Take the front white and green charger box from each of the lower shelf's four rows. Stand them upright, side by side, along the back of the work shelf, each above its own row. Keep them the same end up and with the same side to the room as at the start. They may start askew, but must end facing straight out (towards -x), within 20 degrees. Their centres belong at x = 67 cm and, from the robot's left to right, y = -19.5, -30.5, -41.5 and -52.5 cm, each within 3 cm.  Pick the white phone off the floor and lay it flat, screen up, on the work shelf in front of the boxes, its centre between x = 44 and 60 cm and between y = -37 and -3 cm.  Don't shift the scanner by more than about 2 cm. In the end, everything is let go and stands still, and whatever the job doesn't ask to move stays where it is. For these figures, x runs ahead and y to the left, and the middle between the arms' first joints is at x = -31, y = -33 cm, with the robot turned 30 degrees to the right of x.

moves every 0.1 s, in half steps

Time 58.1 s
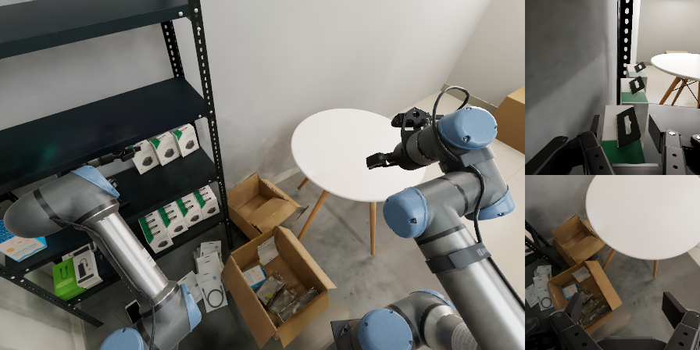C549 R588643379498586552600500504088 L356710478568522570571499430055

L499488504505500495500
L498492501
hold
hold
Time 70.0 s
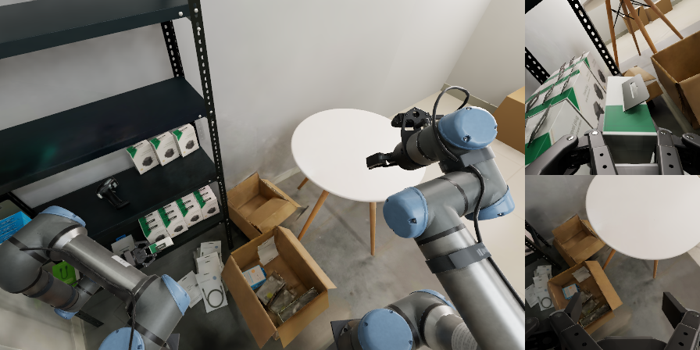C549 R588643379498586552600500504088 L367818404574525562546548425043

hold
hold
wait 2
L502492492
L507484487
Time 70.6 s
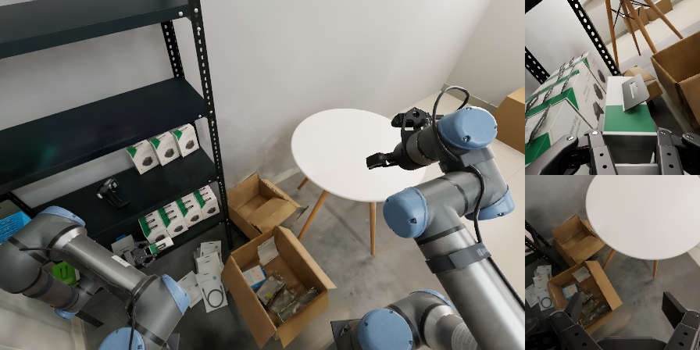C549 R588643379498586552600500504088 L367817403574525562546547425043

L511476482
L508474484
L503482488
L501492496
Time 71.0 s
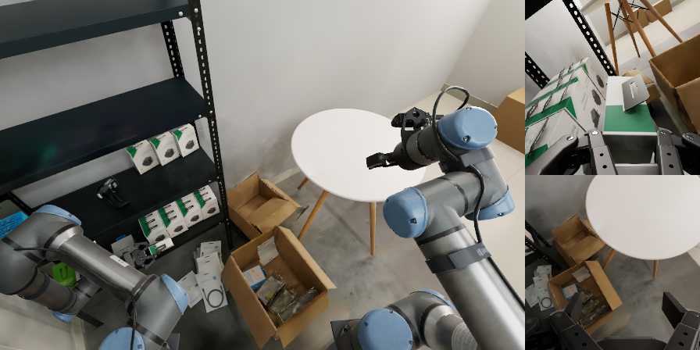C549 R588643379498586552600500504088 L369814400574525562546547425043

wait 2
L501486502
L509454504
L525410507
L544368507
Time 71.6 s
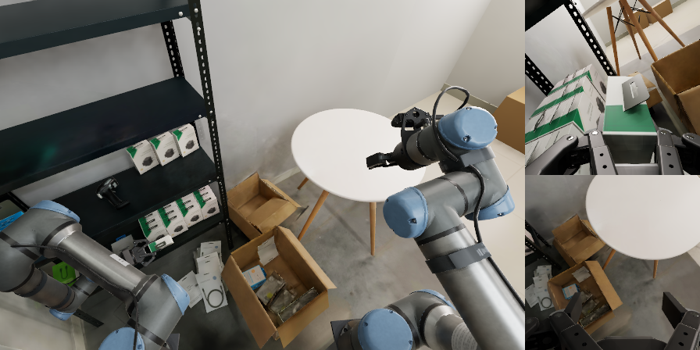C549 R588643379498586552600500504088 L372804401574525562546547425043

L561340504
L580322496
L599318485
L614324474
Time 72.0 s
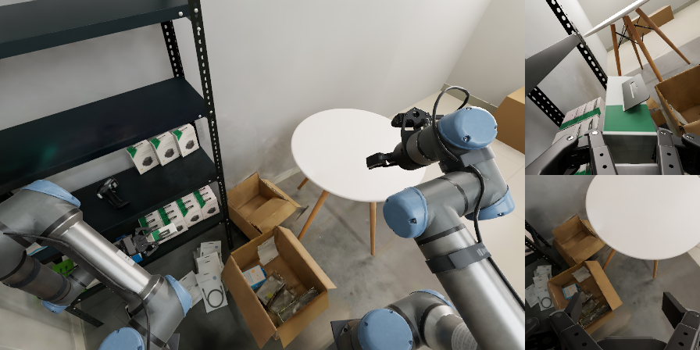C549 R588643379498586552600500504088 L387773399574525562546547425043

L623340466
L620362459
L610390459
L586422465502498501490
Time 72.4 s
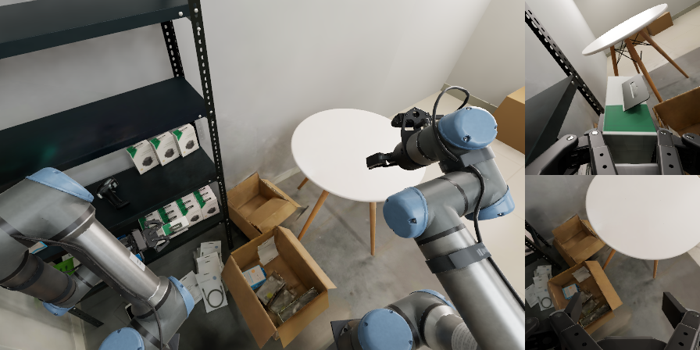C549 R588643379498586552600500504088 L408749392574525562546547425043

L556454477
L525480490
L507494498
hold
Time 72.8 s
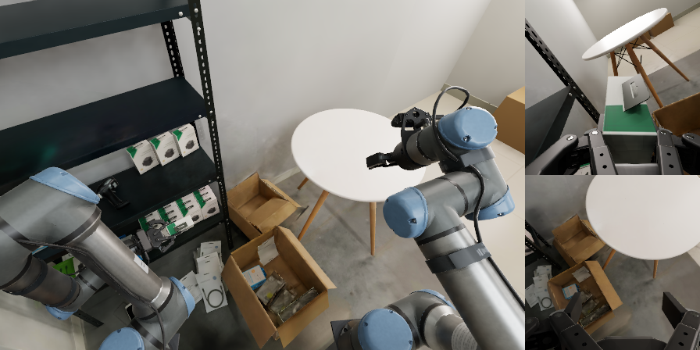C549 R588643379498586552600500504088 L413745390574525563547548426043

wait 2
L463460532501496502490
L385358592507486506490
L330242637512476509490
L379296598511482507490
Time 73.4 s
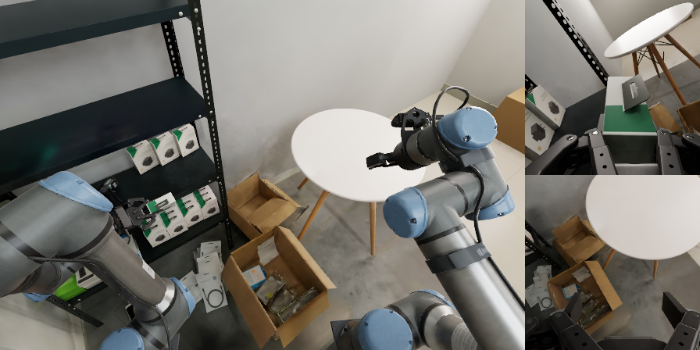C549 R588643379498586552600500504088 L393718405567525570552553433043

L434344555507488504490
L481442518
L484450514
hold
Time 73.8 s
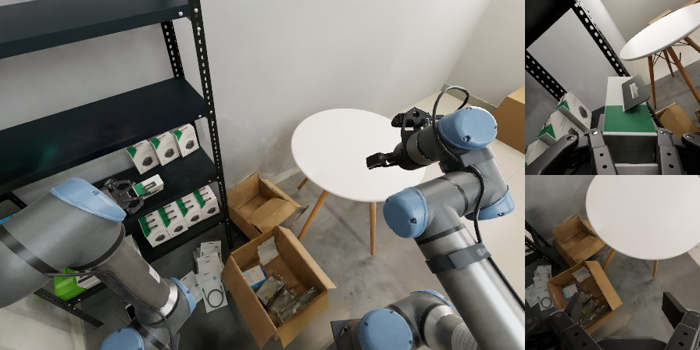C549 R588643379498586552600500504088 L387704410564524573553555436043

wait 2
L490498508
L461494529
L420488560498498499490
L383486589498496501490
L358486607498492501490
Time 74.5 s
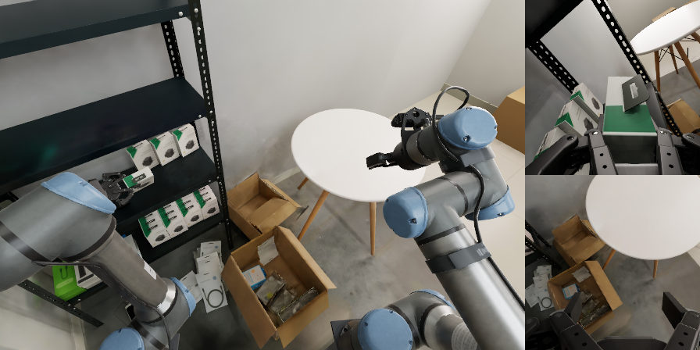C549 R588643379498586552600500504088 L372702421562525574554554436043

L343490618498492501490
L342494622498492499490
L349500619498494501490
L366506609498494499490
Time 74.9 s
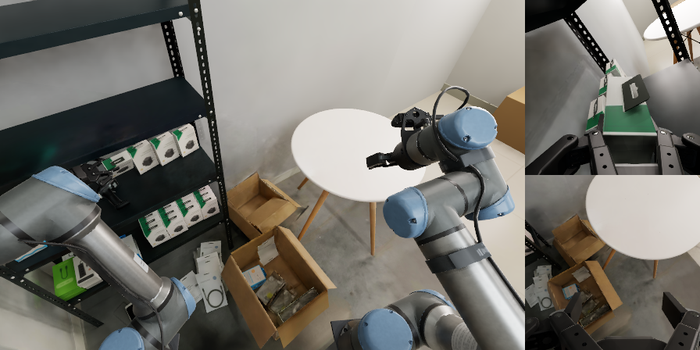C549 R588643379498586552600500504088 L348701440559526576557554438043

L387510592500494500490
L415510571500494500490
L447508544
L476504521
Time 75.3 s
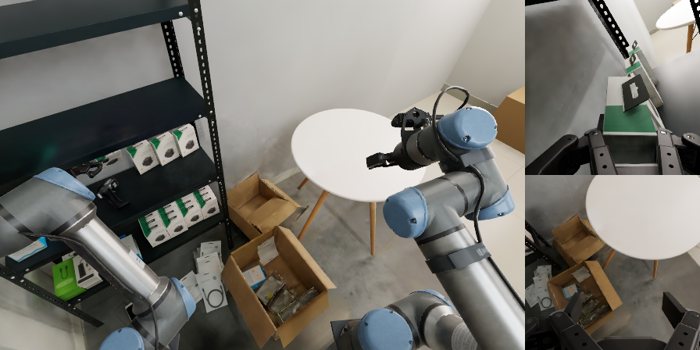C549 R588643379498586552600500504088 L330703455556527578559554440043

L495502505
hold
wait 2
L499504504497500495490
L496510507494500492490
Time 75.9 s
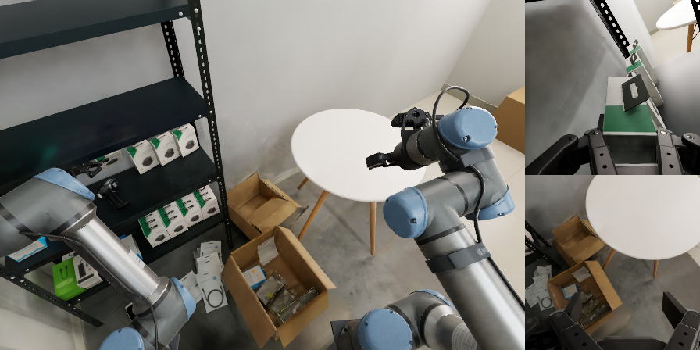C549 R588643379498586552600500504088 L330704455557527578559552439043

L493512511492500490490
L493514511492500492490
L495518513489498487490
L493524517484498483490
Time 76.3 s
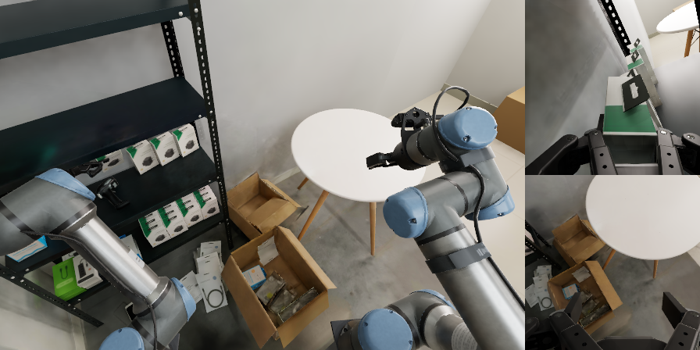C549 R588643379498586552600500504088 L329706457558527577563544436043

L491526518482498481490
L492526516482500481490
L496518509489500487490
L497516510490500489490
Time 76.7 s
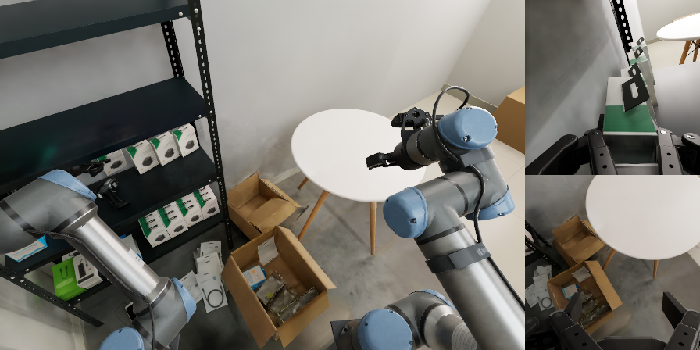C549 R588643379498586552600500504088 L328710460561528574567531433043

L497516512490498489490
L497518512488498489490
L497518510488498489490
L498516508490500489490
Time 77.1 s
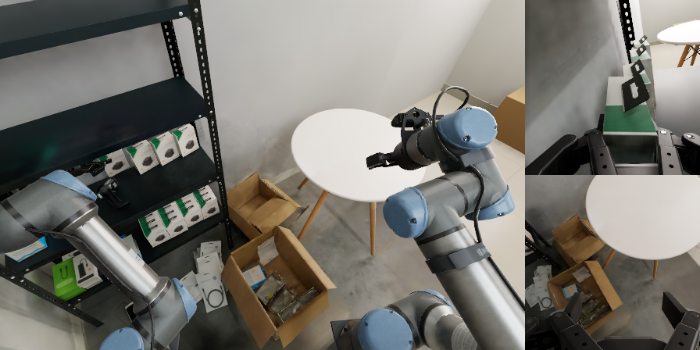C549 R588643379498586552600500504088 L327713461562529573570524432043

L497516510490500489490
L498512508492500492490
L498510506492500492490
L498512506492500492490
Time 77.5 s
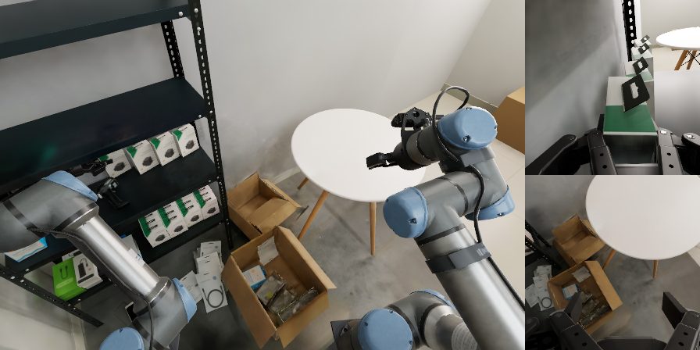C549 R588643379498586552600500504088 L327715463564529571571514431043

L498512506494500492490
L498512506493498494490
L498510506493498494490
L499506504495500495490
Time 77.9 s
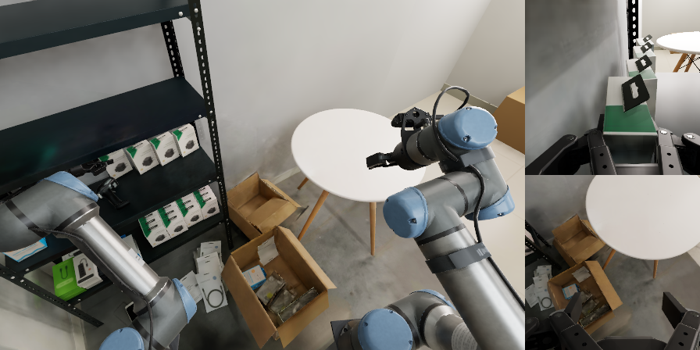C549 R588643379498586552600500504088 L327717463564529571572509431043

L499506504
L499506502497500495490
L499506504495498495490
L499506504495500495490
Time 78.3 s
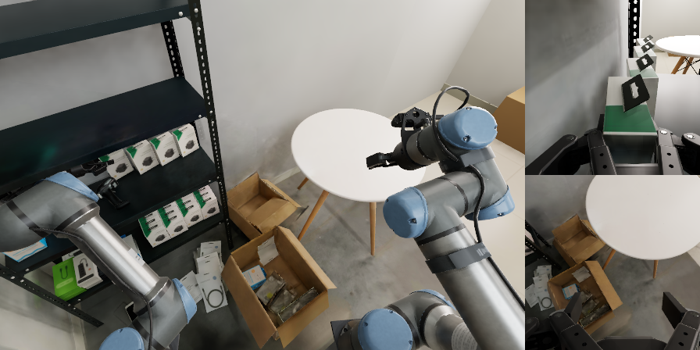C549 R588643379498586552600500504088 L327718464565529570572505431043

L499506504
L499506504497500497490
L501506502
L499506502495500497490
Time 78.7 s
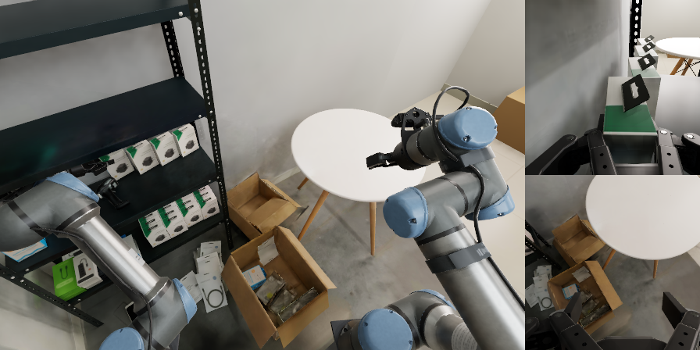C549 R588643379498586552600500504088 L327719464566529570572502431043

L499508502497500497490
L499506502
L499506502
L500506500
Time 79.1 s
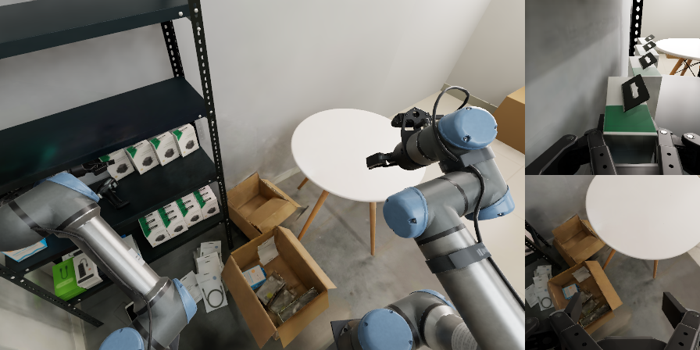C549 R588643379498586552600500504088 L327720465566529569572500431043

L500506500
L500504500
L500506500
L500506500
L500506500498500499529
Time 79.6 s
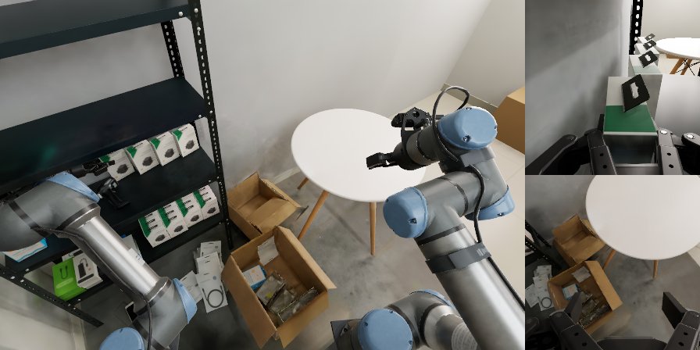C549 R588643379498586552600500504088 L327720465566529569572500431043

L500504500498500499529
L500504500500500500529
L499502502500500500521
L499502502500500500508
